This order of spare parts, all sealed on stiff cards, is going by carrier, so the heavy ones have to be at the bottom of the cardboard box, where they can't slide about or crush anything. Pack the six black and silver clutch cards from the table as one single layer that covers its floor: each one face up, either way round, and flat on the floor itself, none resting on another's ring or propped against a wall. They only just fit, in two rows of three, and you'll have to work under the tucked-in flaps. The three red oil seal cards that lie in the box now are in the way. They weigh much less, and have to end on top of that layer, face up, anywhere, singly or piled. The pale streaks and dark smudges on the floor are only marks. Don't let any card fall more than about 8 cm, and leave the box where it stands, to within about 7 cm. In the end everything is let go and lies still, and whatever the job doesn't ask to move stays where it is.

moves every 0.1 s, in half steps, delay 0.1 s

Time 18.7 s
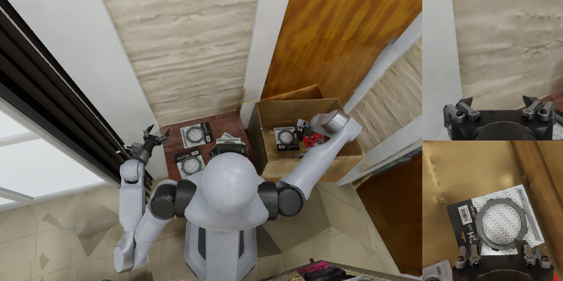C564 R624832424483597520523485596058e621685356 L434753396528525593596498472090e417761245

R535494506496468480500
R535494506498466480500
R535494506498466480500
R534496502498468480500
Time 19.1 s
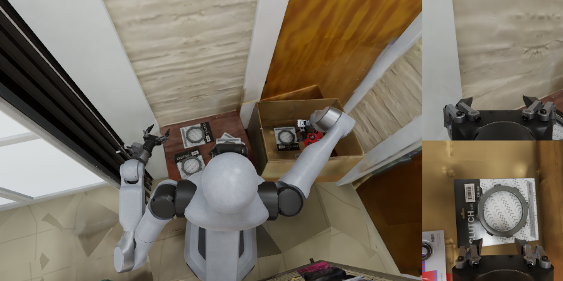C564 R631832423492599514497486599058e615684360 L434753396528525593596498472090e417761245

R533496506498468480500
R534496502496468480500
R535496504498468480500
R537496506498466480500
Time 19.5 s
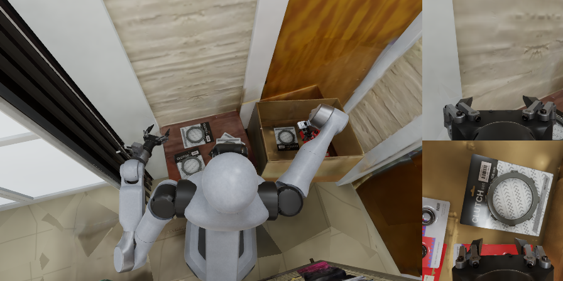C564 R637831423504599512471490595058e610683363 L434753396528525593596498472090e417761245

R536496502496466480500
R539496503496468480500
R541494503498468480500
R541496503498470482500
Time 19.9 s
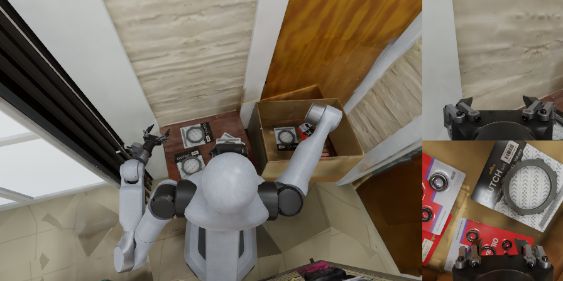C564 R645831423515598512448498585058e606683366 L434753396528525593596498472090e417761245

R536498500496476486500
R530498500499482488500
R516498502499490494500
R512500501
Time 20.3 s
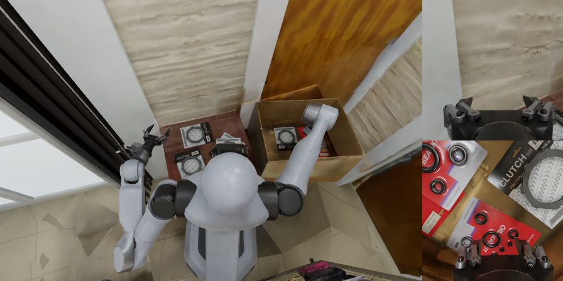C564 R652830423522597513435504576058e604684367 L434753396528525593596498472090e417761245

R514498502500498498500
R518498502
R516498500
R518498502
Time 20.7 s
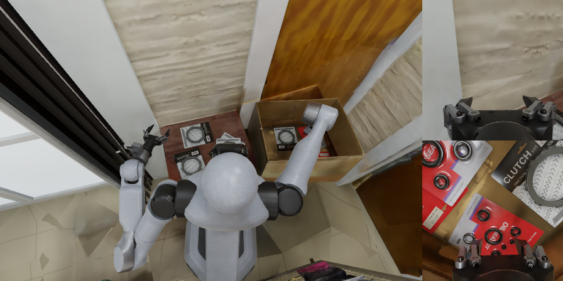C564 R655830423523596513434505575058e604685368 L434753396528525593596498472090e417761245

R518498502
R514500500
R508500499
hold
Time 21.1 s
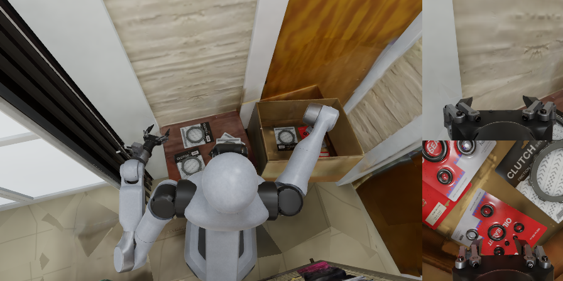C564 R657830423523596513434505575058e605686367 L434753396528525593596498472090e417761245

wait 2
R506520503
R508534503
R506538501
R507530505
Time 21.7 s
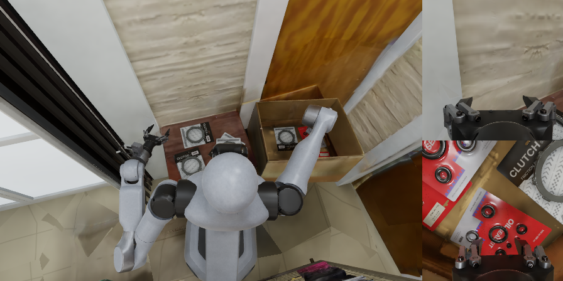C564 R658834423523596513434506575058e605689368 L434753396528525593596498472090e417761245

R505524507
R505518505
R502514504
R502514504
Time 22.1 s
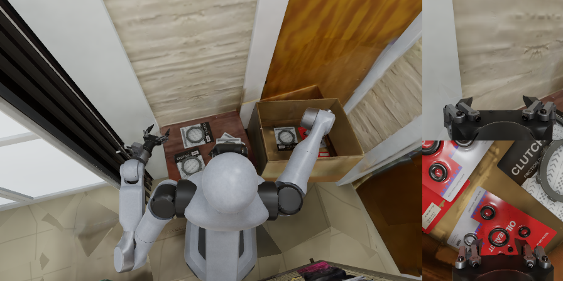C564 R660838424523596513434506575058e606695368 L434753396528525593596498472090e417761245

R502516504
R502516504
R500510502
R500504502
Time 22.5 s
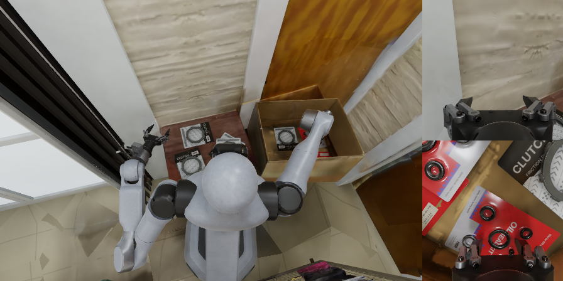C564 R660841424523596513434506575058e606698368 L434753396528525593596498472090e417761245

hold
hold
hold
hold
R498502500500500500460
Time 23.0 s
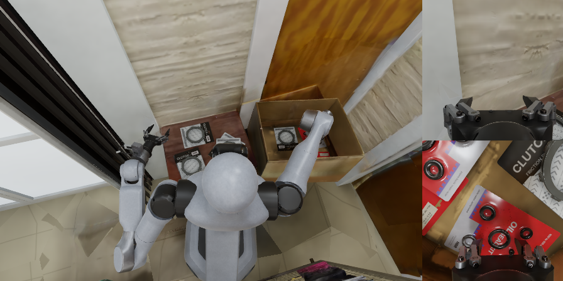C564 R660841425523596513434506575058e606698368 L434753396528525593596498472090e417761245

R498502500500500500460
R500502496498500500460
R500504496498500500461
R500504496498500500461
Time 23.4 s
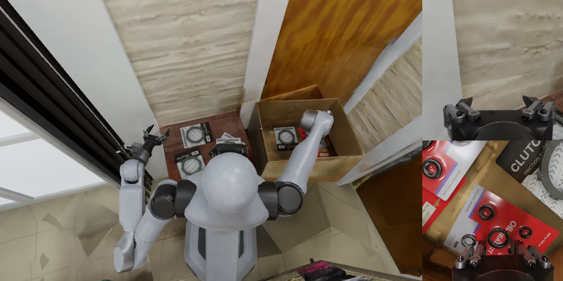C564 R660841425523596514434505575039e606698368 L434753396528525593596498472090e417761245

R500502496500500500461
R499482494
R497464494
R496450500
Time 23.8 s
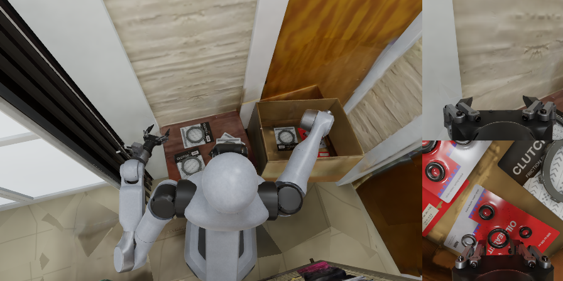C564 R660840424523597513434506575039e606696368 L434753396528525593596498472090e417761245

R494450503
R494470501
R498486504
R500494504
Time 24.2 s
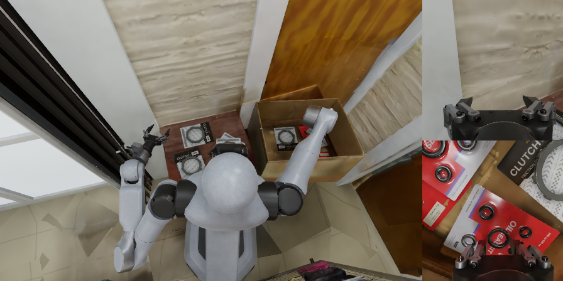C564 R659833423522597513434505575039e606689368 L434753396528525593596498472090e417761245

R501494506
R501494506
R501494506
R501494506
R500496504
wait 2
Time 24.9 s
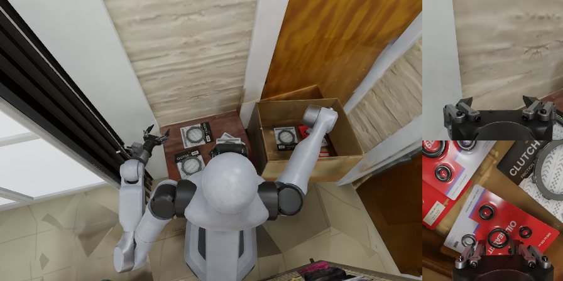C564 R659833424523597513434505575039e605689368 L434753396528525593596498472090e417761245

R476500501
R454502500500502500490
R431506496500504502490
R429506492500506502490
R427506493500508502490
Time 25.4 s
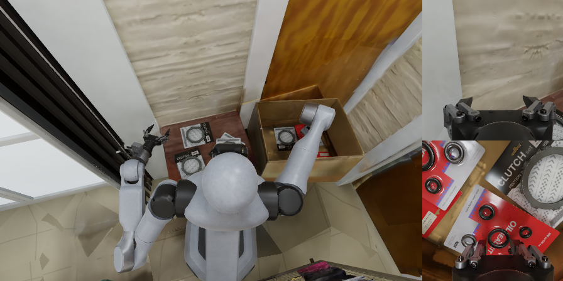C564 R650833424524596513436505576039e601686369 L434753396528525593596498472090e417761245

R427506495500508502490
R427508493500506502490
R427508493500506502490
R427508493500506502490
